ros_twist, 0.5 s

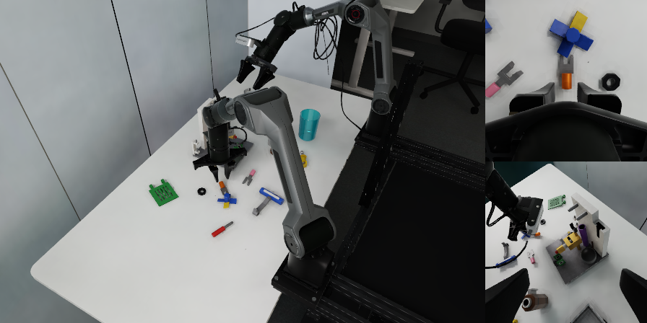R 416 -161 215, 20 71 -67, 85 -47 -24, 100. L 351 114 48, -4 3 -100, 60 80 0, 27. Camera -106 758 851, 37 -63 -69, -86 -51 0

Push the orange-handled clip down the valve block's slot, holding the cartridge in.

right_twist: {linear: {x: 0.000, y: 0.000, z: 0.000}, angular: {x: 0.00, y: 0.00, z: 0.00}}
right_gripper: {position: 0.100}
left_twist: {linear: {x: -0.001, y: 0.002, z: -0.034}, angular: {x: 0.00, y: 0.00, z: 0.00}}
left_gripper: {position: 0.028}
